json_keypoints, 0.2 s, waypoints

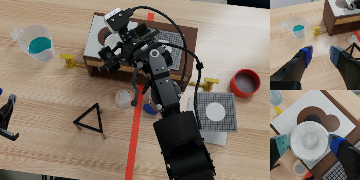R 419 73 169, 49 50 -72, 71 -70 -1, 61. L 225 269 251, 83 -23 -51, -26 -96 0, 27. Camera 66 -31 899, 31 5 -95, 16 -99 0
{"right": {"points": [361.1, 12.6, 255.3, 390.6, 101.0, 169.6, 448.4, 44.1, 169.1]}, "left": {"points": [125.3, 296.6, 311.9, 218.8, 246.5, 251.1, 231.3, 292.0, 251.1]}}

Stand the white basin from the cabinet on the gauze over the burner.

{"right": {"points": [360.9, 12.8, 281.1, 406.0, 87.2, 196.1, 434.7, 58.9, 196.1]}, "left": {"points": [125.4, 296.5, 311.8, 218.8, 245.8, 251.1, 231.5, 292.3, 251.0]}}
